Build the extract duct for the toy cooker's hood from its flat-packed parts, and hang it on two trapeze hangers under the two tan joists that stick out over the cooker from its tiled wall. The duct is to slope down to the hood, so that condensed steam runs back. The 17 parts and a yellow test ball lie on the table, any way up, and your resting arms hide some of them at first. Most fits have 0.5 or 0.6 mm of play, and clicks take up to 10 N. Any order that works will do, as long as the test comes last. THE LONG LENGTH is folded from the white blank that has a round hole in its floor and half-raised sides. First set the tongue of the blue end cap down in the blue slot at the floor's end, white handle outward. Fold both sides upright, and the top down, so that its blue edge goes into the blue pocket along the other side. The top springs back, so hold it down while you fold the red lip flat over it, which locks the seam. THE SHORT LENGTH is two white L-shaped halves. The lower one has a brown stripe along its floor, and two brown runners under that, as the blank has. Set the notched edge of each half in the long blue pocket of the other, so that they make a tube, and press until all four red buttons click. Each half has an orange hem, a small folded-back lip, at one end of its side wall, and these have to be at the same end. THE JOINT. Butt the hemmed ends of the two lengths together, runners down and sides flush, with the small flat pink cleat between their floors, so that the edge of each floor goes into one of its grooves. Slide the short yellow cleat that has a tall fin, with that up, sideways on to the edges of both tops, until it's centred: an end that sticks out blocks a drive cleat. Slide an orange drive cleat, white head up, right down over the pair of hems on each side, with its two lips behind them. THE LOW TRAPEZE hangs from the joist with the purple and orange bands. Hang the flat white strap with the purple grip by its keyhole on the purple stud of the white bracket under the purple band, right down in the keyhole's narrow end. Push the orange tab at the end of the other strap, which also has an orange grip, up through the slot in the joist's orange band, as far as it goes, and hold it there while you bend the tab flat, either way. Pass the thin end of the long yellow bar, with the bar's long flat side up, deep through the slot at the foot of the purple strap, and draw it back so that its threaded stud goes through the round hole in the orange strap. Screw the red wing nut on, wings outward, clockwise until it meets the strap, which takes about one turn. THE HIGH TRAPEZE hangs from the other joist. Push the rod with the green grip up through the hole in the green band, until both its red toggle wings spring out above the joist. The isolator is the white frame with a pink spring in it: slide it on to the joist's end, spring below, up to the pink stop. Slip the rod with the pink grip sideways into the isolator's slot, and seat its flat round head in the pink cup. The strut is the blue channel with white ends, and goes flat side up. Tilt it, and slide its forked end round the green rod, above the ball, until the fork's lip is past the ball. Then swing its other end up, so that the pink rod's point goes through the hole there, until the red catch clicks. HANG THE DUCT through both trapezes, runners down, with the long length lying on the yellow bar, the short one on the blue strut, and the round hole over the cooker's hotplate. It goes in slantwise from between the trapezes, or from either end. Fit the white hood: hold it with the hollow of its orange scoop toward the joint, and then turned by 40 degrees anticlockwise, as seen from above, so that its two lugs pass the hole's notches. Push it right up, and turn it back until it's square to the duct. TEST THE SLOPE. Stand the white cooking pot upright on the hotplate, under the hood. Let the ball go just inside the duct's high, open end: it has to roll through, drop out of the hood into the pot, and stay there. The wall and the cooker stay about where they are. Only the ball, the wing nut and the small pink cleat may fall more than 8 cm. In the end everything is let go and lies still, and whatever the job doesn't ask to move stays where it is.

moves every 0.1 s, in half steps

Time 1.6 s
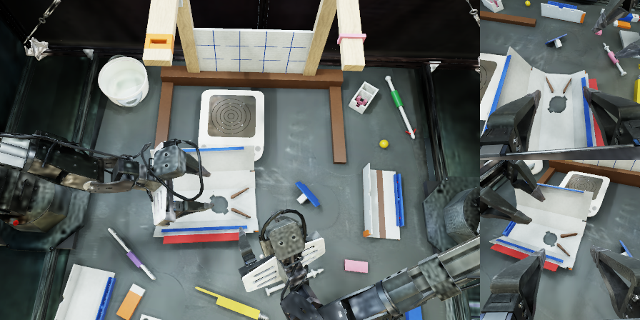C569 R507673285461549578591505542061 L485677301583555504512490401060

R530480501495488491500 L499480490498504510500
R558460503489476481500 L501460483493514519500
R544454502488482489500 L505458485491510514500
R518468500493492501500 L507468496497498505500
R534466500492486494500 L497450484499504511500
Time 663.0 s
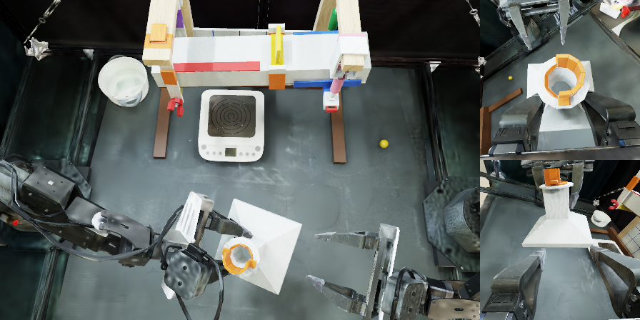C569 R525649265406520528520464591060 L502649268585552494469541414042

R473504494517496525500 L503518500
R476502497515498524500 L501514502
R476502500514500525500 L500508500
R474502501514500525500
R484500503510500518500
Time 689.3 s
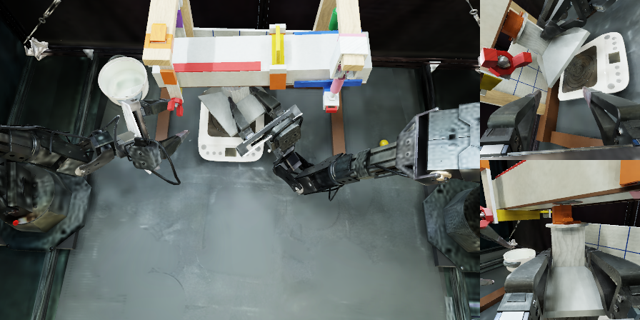C569 R498664351441469575580493560042 L470675342581526553516576437059

L492500528536496505500
L492502531536494505500
L491500532536494505500
L491500529535494507500
L489498530536494505500
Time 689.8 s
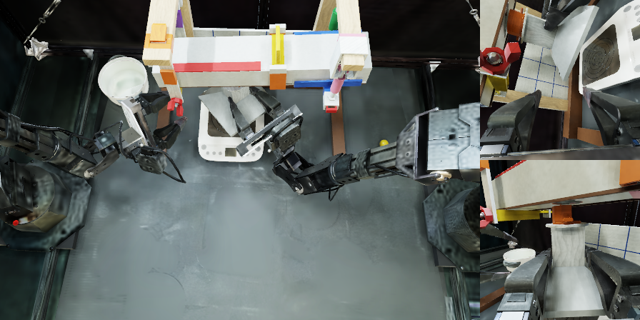C569 R498664351441469575580493560042 L469674348578514562514592463059

L496498520524498503500
L499496517520498501500
L500496518520498501500
L499496517523498502500
L497494518523498502500
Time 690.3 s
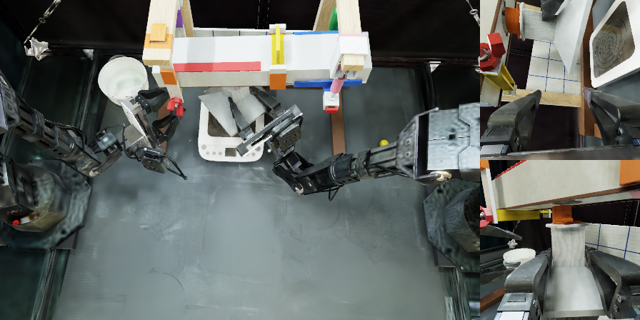C569 R498664351441469575580493560042 L468674352576505565511597480059

L499494517521498500500
L499496517520498501500
L499494514517498501500
L499496508510498499500
L500498503
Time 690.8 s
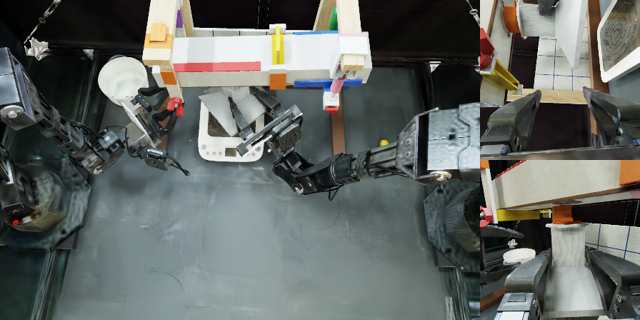C569 R498664351441469575580493560042 L467674355575498566509599493059

hold
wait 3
R500498503
R498496504
R498494504
R501496504
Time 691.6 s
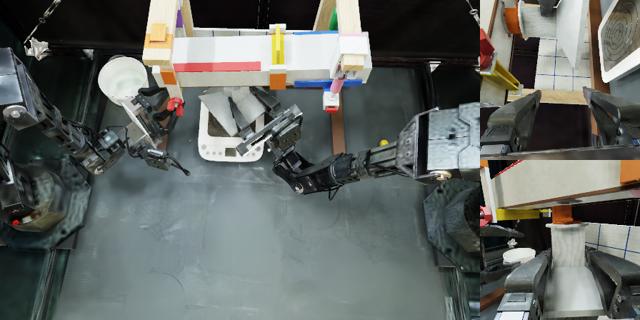C569 R498664352441470575580493560042 L467673355575497566510599493059

R498496501
R498496501
R500494503
R501496502
R500496500
R500494500
R500496500
R500496500
R500496500
R500494500
hold
hold
hold
R500496500
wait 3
R500496500
R500496500
R500494500
R499494498
R499496498
R499496498
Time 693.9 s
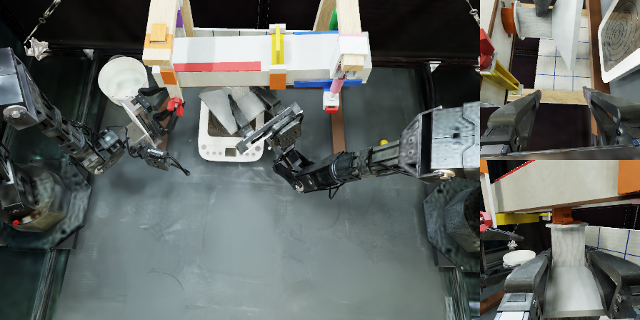C569 R498662352441469575580494560042 L467673355575497566510599493059

hold
R500498497
hold
hold
R502504499
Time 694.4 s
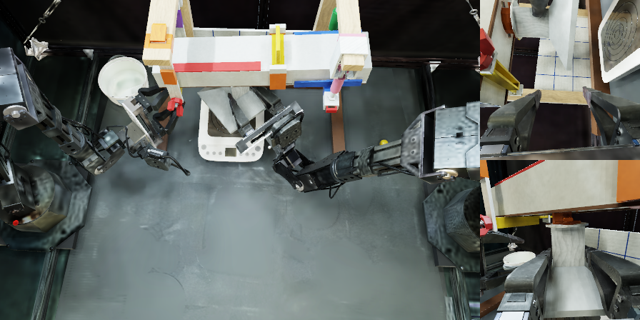C569 R498661352442469575580494560042 L467673355575497566510599493059

R500506497
R499504498
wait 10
R502498499
R500494497
R500490497
R500488500
R499490498
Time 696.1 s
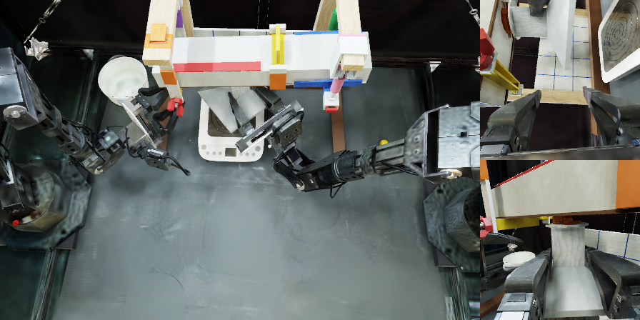C569 R498660352442470575580493560042 L467673355575497566510599493059

R500492500
R500490500
R500488500
R500488500
R500488500
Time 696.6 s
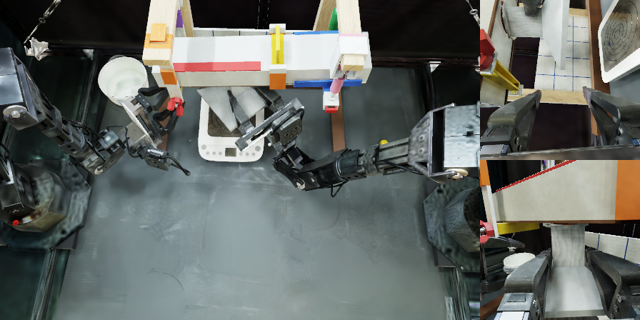C569 R498658352441470575580493560042 L467673355575497566510599493059

R500490500
R500492500
R499494498
R500494500
R500492500
R500494500
R499494498
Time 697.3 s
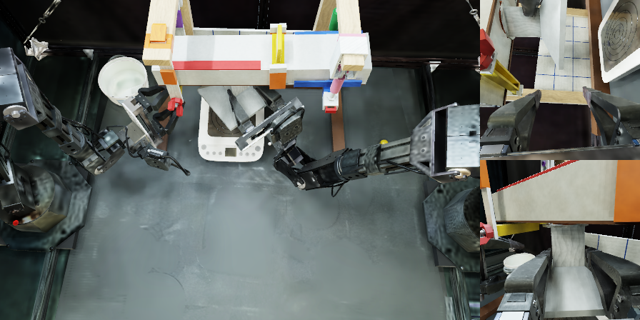C569 R498658352441470575580493560042 L467673355575497566510599493059

hold
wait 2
R499498498502504499490
R499498498502508499490
R497494497501510502490
R496496498501508502490
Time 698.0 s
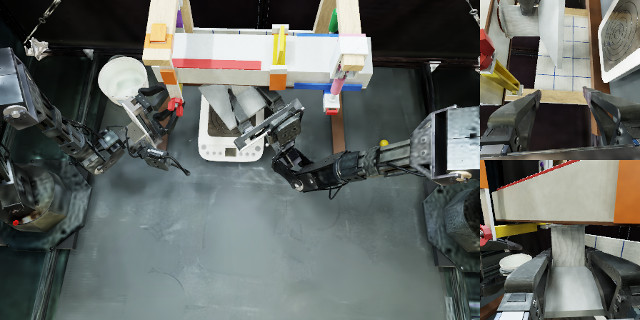C569 R498657352445470578582492556042 L467673355575497566510599493059

hold
R500506506500498500490
R498506504499492498490
R500506506499490498490
R504506507497490500490
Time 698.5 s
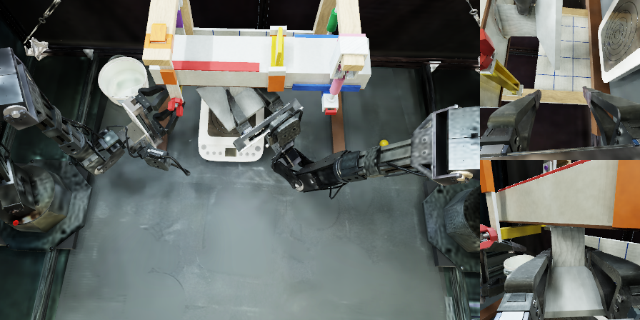C569 R497656351442469575580493559042 L467673355575497566510599493059

R505506509497490500490
R505504506499492498490
R505504506
R504504505499500498490
R503504503499504498490
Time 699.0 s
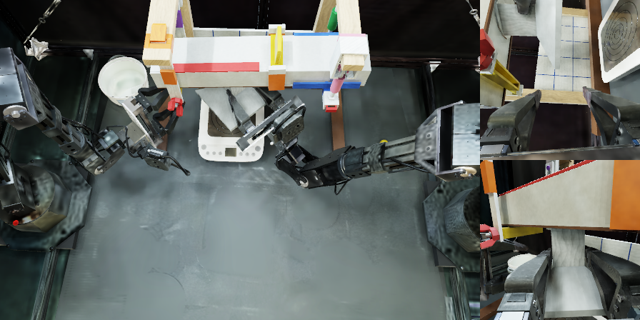C569 R498656351439470573578493562042 L467673355575497566510599493059

R503504503500508500490
R501502504500512500490
R497502500500508500490
R496506501
R497510503
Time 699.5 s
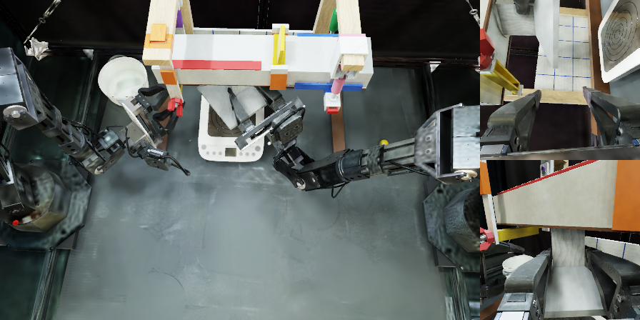C569 R498656351443470576581493558042 L467673355575497566510599493059

R497510503
R497510503
R498510504
R498510501
R500508503
